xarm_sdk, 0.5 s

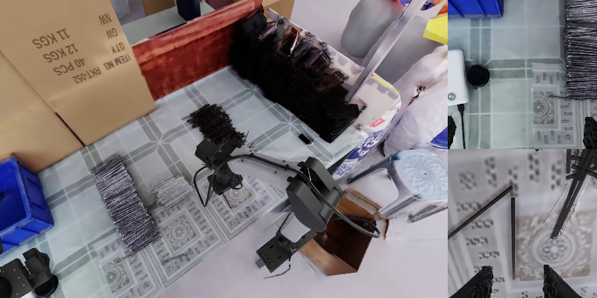R 265 -200 68, 4 0 -100, -10 -100 0, 40. L 279 311 305, 49 -2 -87, -3 -100 1, 94. Camera 9 -16 861, 42 -30 -86, -57 -82 0
right.set_servo_cartesian([265.1, -199.8, 67.9, -180.0, -2.3, -5.5])
right.set_gripper_position(358)
left.set_servo_cartesian([278.7, 311.3, 304.5, 179.6, -29.3, -1.6])
left.set_gripper_position(850)

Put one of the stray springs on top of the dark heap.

right.set_servo_cartesian([257.3, -194.0, 49.0, -180.3, 0.2, -6.2])
right.set_gripper_position(355)
